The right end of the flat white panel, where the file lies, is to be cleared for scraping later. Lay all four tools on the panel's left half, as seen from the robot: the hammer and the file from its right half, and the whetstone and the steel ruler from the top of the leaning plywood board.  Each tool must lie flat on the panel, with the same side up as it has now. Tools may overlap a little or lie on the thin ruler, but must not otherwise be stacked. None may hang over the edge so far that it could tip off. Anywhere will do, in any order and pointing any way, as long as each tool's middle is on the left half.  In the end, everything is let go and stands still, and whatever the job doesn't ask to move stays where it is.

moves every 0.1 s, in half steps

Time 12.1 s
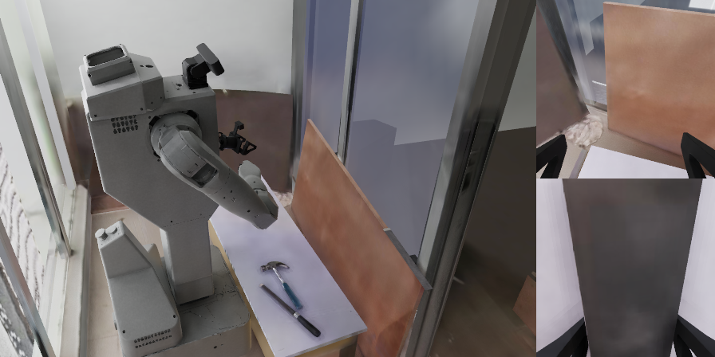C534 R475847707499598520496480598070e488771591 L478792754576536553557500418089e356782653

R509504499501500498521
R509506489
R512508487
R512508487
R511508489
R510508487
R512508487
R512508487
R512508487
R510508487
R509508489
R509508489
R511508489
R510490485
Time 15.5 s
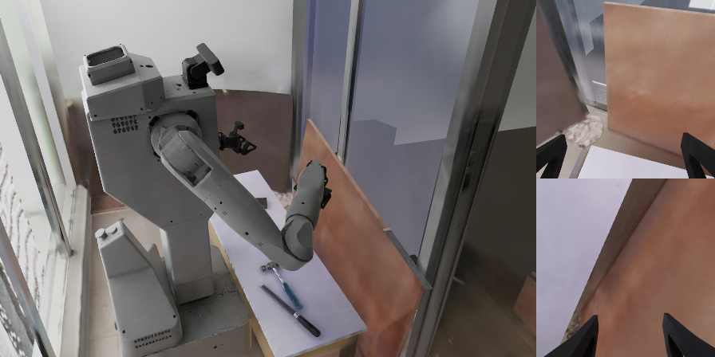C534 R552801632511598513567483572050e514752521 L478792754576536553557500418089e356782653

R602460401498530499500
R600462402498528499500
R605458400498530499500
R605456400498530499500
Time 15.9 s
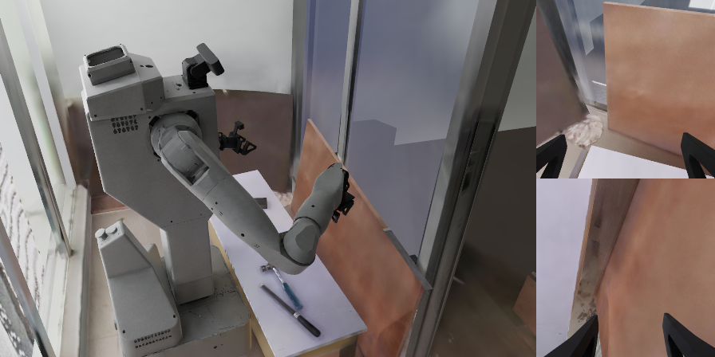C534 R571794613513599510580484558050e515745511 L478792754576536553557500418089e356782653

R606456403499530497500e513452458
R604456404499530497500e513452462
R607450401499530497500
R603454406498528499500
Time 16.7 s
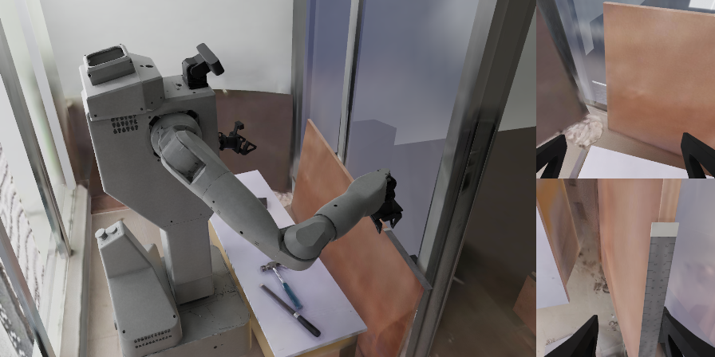C534 R604781581515599504595484527050e518733504 L478792754576536553557500418089e356782653

R536480469500510500500
R519486486e507482494
R509488495e505484493
R504488500
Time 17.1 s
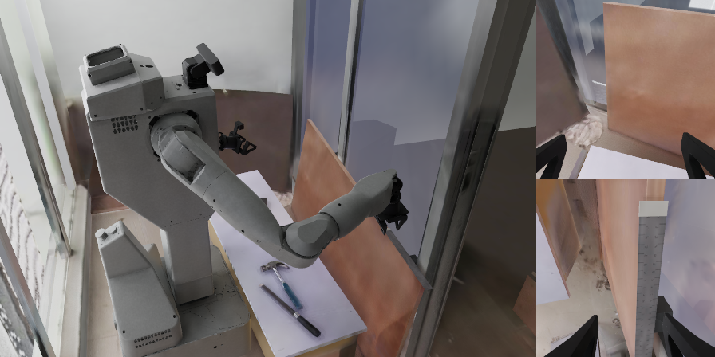C534 R607780578514599503596485524050e520731503 L478792754576536553557500418089e356782653

R504490500
R504492501
R504492500
R503494499
R503494499
R504494501
R504494501
R502494501
R502494501
R502494501
R502494501
R511504494
R521514485
R534534470
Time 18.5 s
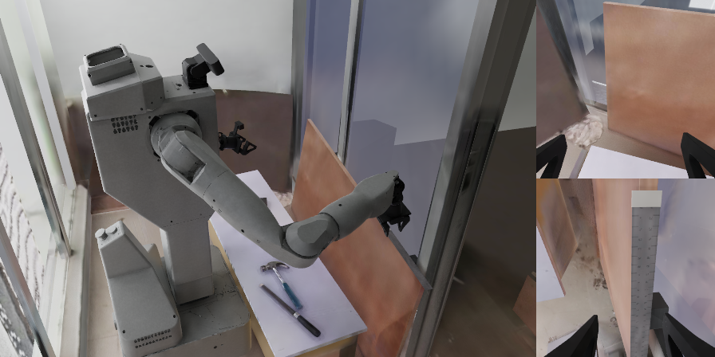C534 R610781576516599503596484524050e520731504 L478792754576536553557500418089e356782653

R541548463
R535560473
R521568485
R509564499
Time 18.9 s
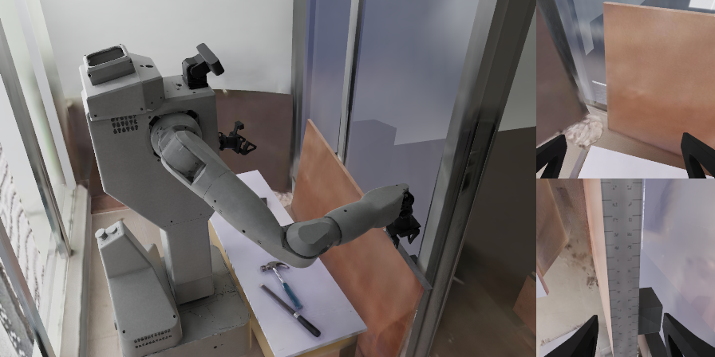C534 R618791571517599503596483523050e520733506 L478792754576536553557500418089e356782653

R502556505
R501542507
R500534504
R499520504500500500460
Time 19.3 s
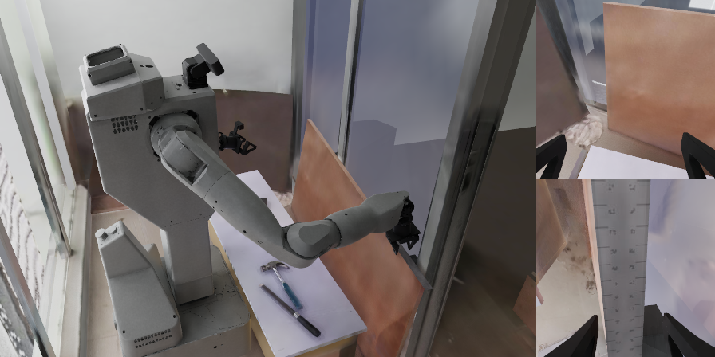C534 R618798571516599504596483523044e520736509 L478792754576536553557500418089e356782653

R497510503500500500460
R497506501499500502464
R500506500500500500475
R501504503500500500475
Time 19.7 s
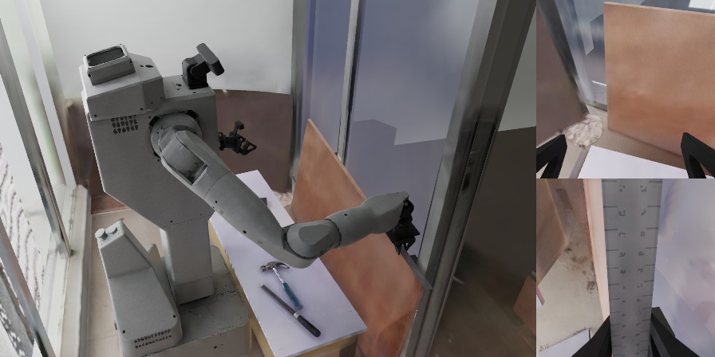C534 R618798571516599504596484523026e520736509 L478792754576536553557500418089e356782653

R499504502500500500475
R499504502
R499504502
R501504503
R501504503
R499504502
R501504503
R501504503
R501504503
R501504503
R501504503
hold
R501504503
R499504502
R499486502
R497470501
R476452516
R454442529
R426454556501496498490
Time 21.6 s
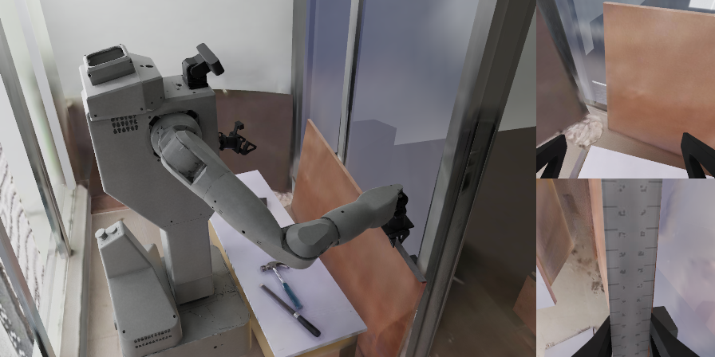C534 R612791576516599504596484523027e519735506 L478792754576536553557500418089e356782653

R405474574
R391500583499486502490
R383524582499478504490
R385534581499472504490
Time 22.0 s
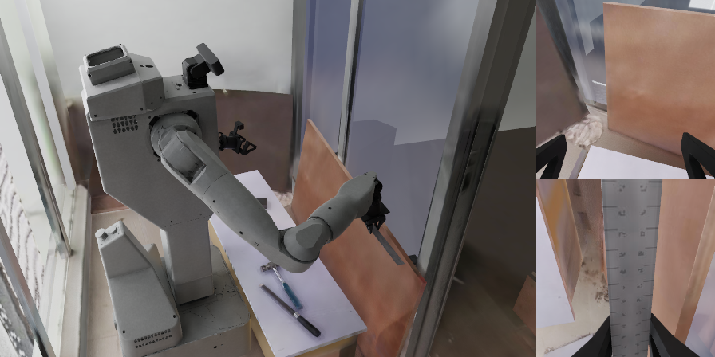C534 R592791592516599505593483532027e517737504 L478792754576536553557500418089e356782653

R387532582499470502490
R392532581500470500490
R391530583502468501490
R391532583501468503490
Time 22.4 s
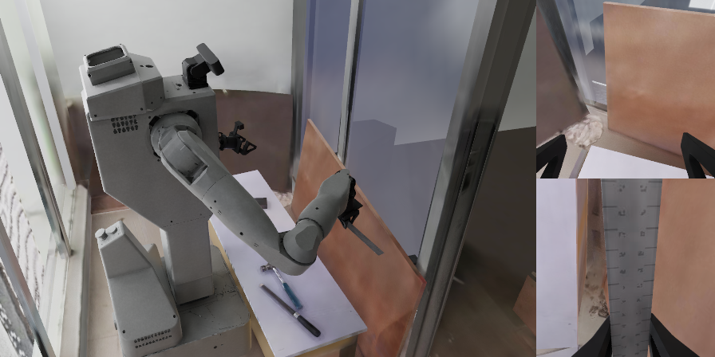C534 R572798608515599508585483551027e515742507 L478792754576536553557500418089e356782653

R391532583499468502490
R390530585500468500490
R389528587502468501490
R390528585502468501490
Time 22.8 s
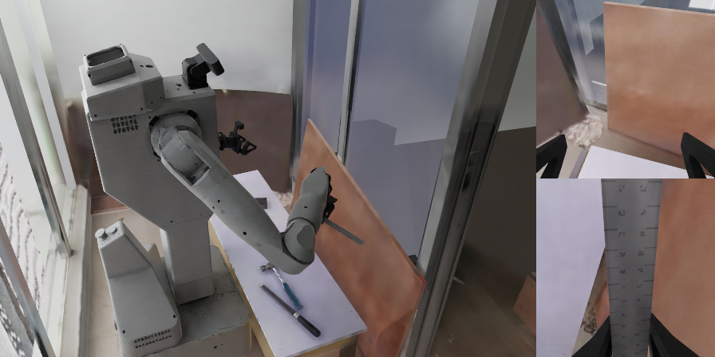C534 R551805624513599511572484568027e514748514 L478792754576536553557500418089e356782653

R392528586502468501490
R389528587501468503490e489542560
R389528587501468503490e489542565
R386530585499468502490
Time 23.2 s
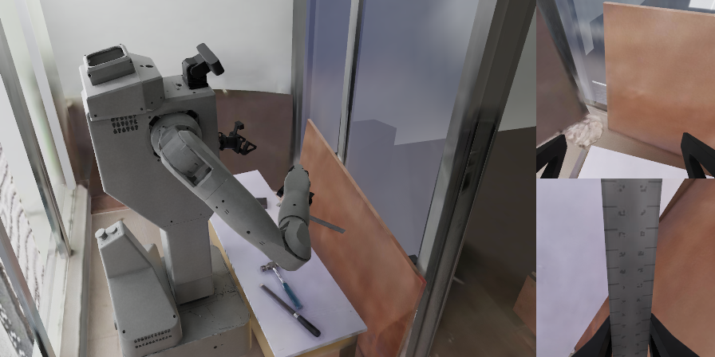C534 R531811640510599513556483581027e512756526 L478792754576536553557500418089e356782653

R386530585499468502490
R391526588502468501490
R392526586502468501490
R395526583500468500490
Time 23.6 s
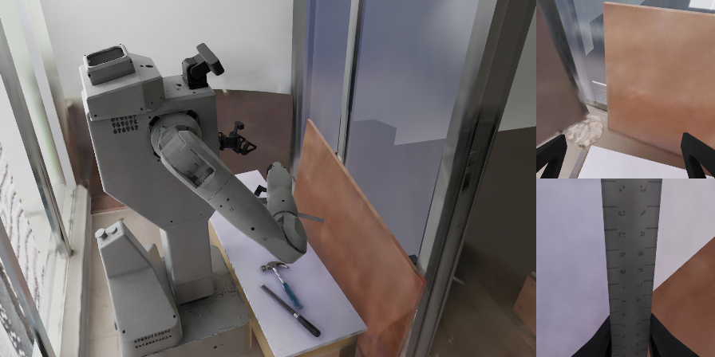C534 R509818656507599515536484592027e510762540 L478792754576536553557500418089e356782653

R393528584500468500490
R391526588500468500490
R393524588502470501490
R393526588502470501490
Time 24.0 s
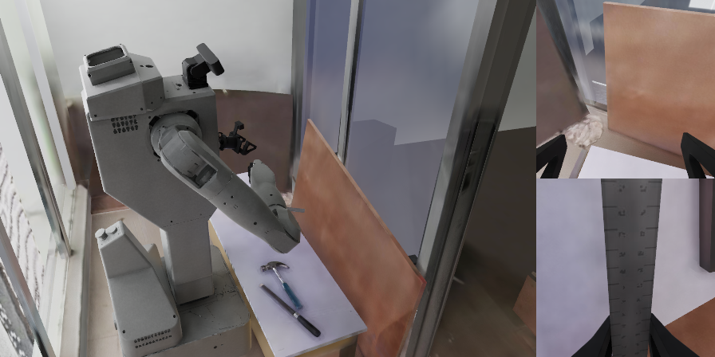C534 R488825672503599516516484597027e505767557 L478792754576536553557500418089e356782653

R394526587500470500490
R401538579499470502490
R410548574501474503490
R446564543500486500490
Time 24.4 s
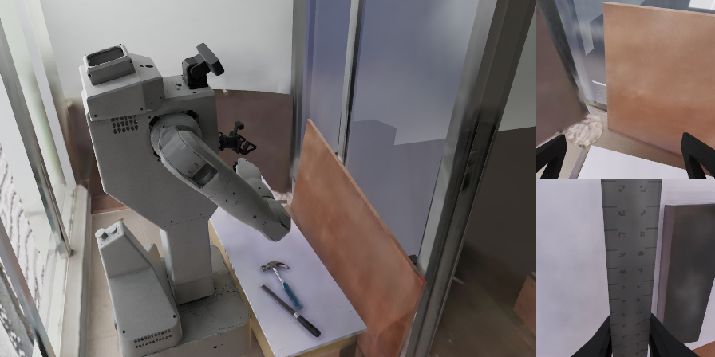C534 R470833688500598517498483598027e498771573 L478792754576536553557500418089e356782653

R477576514
R498566495e462524498
R504552491e468522494
R496536494
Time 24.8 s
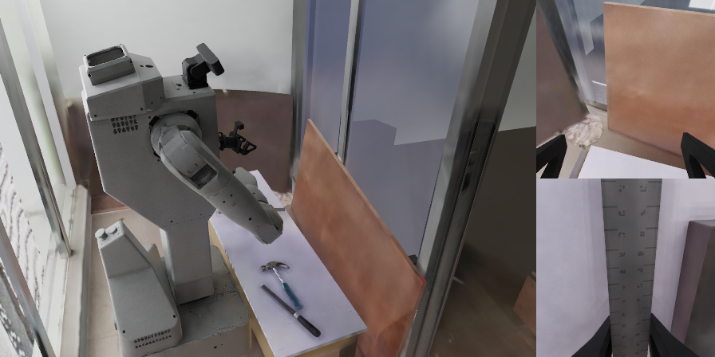C534 R469846688500599516497484599027e492774574 L478792754576536553557500418089e356782653

R494526498
R498512499499498502520
R498502499500498500520
R502500501500500500518
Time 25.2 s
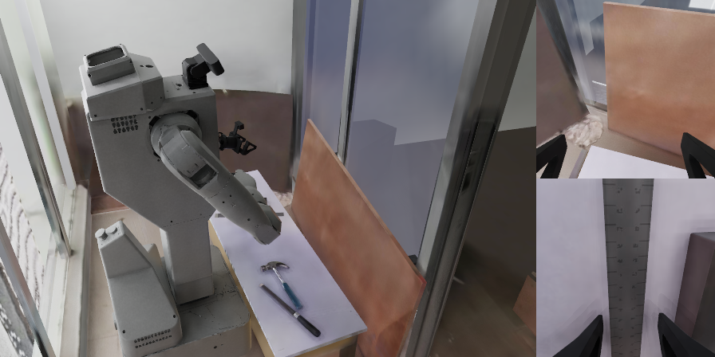C534 R468848689499598518496482598044e491775575 L478792754576536553557500418089e356782653

R503502493e493506497
R503502493e493506495
R502502494
R498502495
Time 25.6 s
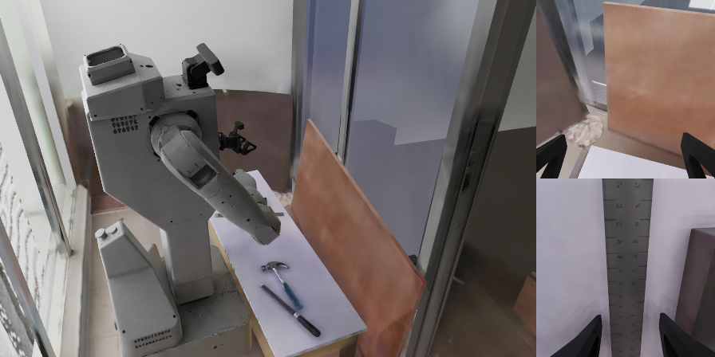C534 R469847689500599517496483598045e490775574 L478792754576536553557500418089e356782653

R500502494
R500502496
R500502496
hold
R500484494
R501466492
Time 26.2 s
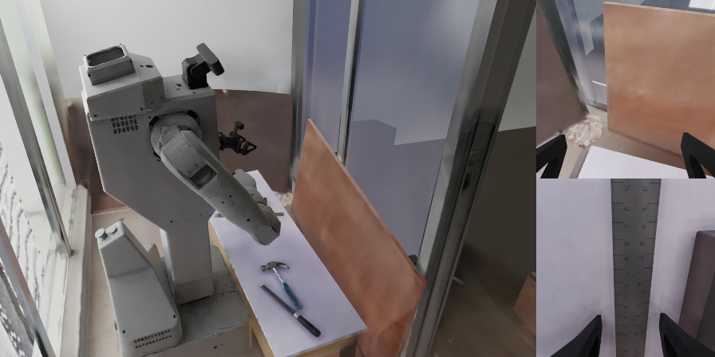C534 R468846687500599516496484599045e491775574 L478792754576536553557500418089e356782653

R503432486
R507410481502504501500
R534418443500518500500
R553444405498532499500
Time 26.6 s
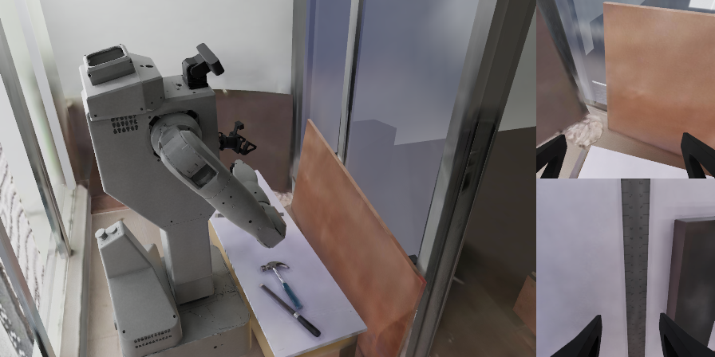C534 R470831681500599517503484599045e495774566 L478792754576536553557500418089e356782653

R564480368493540501508
R567500356492544503508
R559504353492544503505
R557500353492546503500e497486358
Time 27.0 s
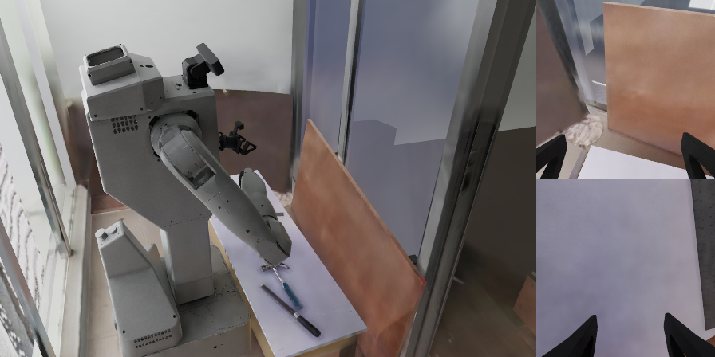C534 R482829657502599512530488595052e498772544 L478792754576536553557500418089e356782653

R563496351494548504500e491478356
R566496348494548504500e483474355
R564498341491550505500e475468354
R563498338491552505500e466464355
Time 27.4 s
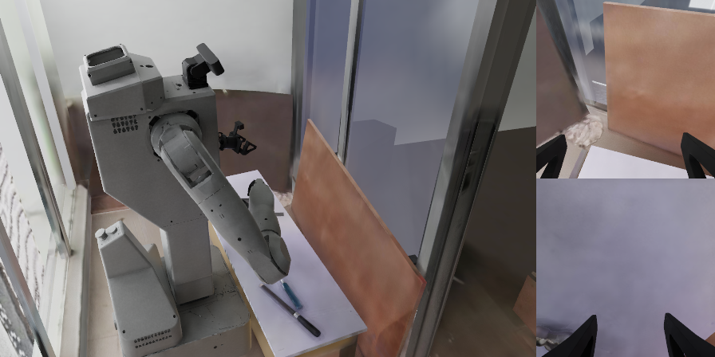C534 R493828634502600508556492582052e495768521 L478792754576536553557500418089e356782653

R564498336492552503500e459460356
R562498335492550503500e452454362
R556500339492548503500e448452371
R552502344491546505500e448452384
